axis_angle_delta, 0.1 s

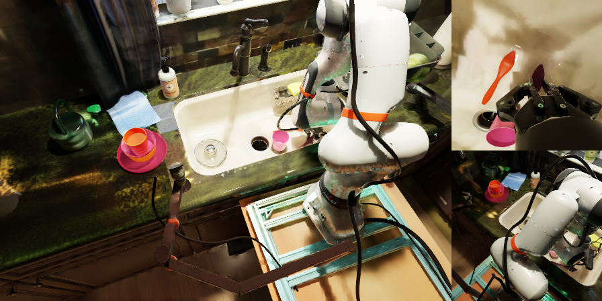R 329 -131 -178, -9 -10 -99, -90 -42 12, 29. Camera -244 431 825, 52 -13 -84, -25 -97 0

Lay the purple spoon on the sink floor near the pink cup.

position: 0.4 0.0 -0.8; rotation: 0.29 -0.95 0.10 1.4; gripper: 0.0
